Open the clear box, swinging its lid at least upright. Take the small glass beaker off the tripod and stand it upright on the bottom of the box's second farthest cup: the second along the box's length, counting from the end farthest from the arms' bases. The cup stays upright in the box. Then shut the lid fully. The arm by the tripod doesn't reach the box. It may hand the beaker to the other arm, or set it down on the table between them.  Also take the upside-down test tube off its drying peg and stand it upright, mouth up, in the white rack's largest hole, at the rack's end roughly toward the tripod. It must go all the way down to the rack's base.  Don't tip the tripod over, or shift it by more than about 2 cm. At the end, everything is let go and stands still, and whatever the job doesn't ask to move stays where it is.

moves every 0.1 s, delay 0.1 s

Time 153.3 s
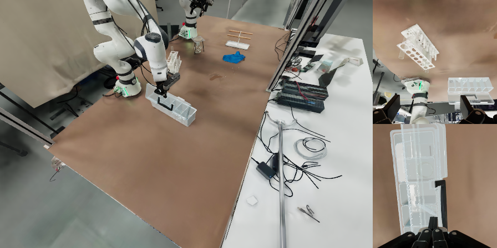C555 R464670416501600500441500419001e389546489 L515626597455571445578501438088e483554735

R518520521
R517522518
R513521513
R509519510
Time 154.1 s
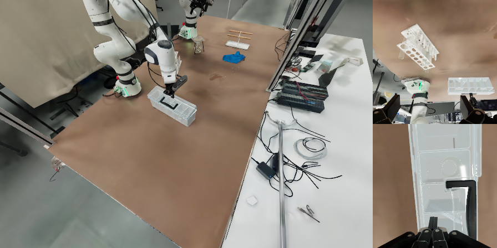C555 R473685428501600500441501419001e396546482 L515626597455571445578501438088e483554735

R502508500
R501506500
R501506500
R501506500
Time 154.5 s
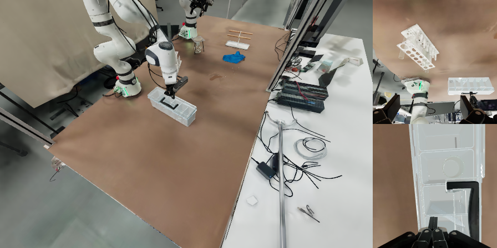C555 R473686428501600500441500419001e397546481 L515626597455571445578501438088e483554735

R501506500
R501506500
R500506500
R500506500
R500506501
R500506501
R500500501500500500529
R500495501500500500529
R500481501500500500540
R501467501500500500540
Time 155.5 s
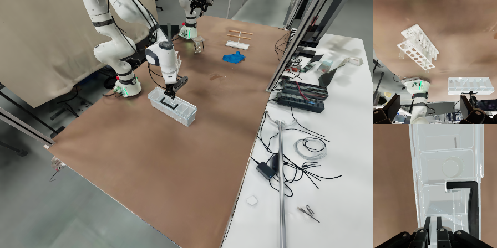C555 R473685428501600499441500419017e396546482 L515626597455571445578501438088e483554735

R501455501501500500540
R500453501501500500540
R500459500501500500540
R500464501500500501540
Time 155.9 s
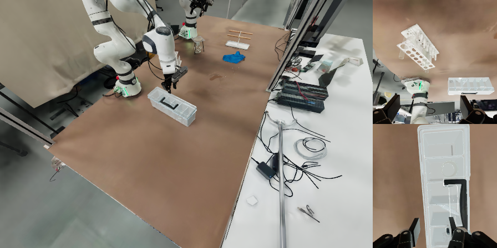C555 R473667428501600499441500420053e388546493 L515626597455571445578501438088e483554735

R501476501500500500531
R500483500500500500522
R499494500501500500513
hold
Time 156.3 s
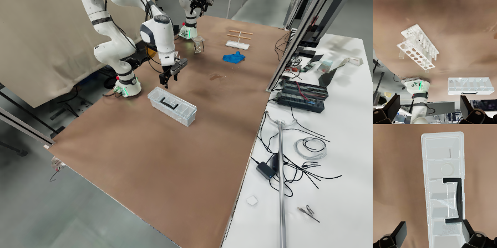C555 R473658429501600499441500420087e384547497 L515626597455571445578501438088e483554735

hold
hold
hold
hold
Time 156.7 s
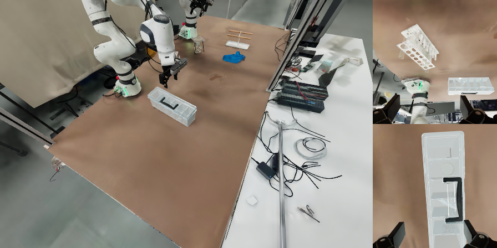C555 R473658429501600500441501419089e384547497 L515626597455571445578501438088e483554735

hold
hold
hold
hold
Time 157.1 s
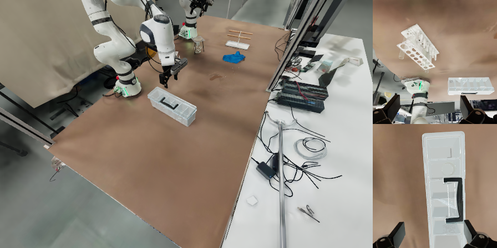C555 R473658429501600500441501419089e384547497 L515626597455571445578501438088e483554735

hold
hold
hold
hold
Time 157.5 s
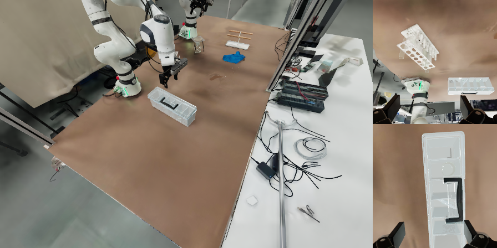C555 R473658429501600500441501419089e384547497 L515626597455571445578501438088e483554735

hold
hold
hold
hold
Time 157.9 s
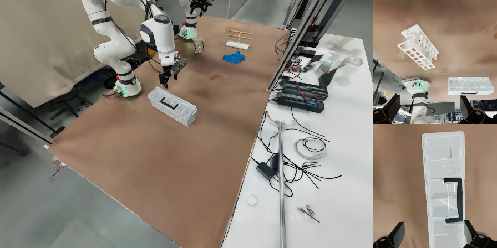C555 R473658429501600500441501419089e384547497 L515626597455571445578501438088e483554735

done
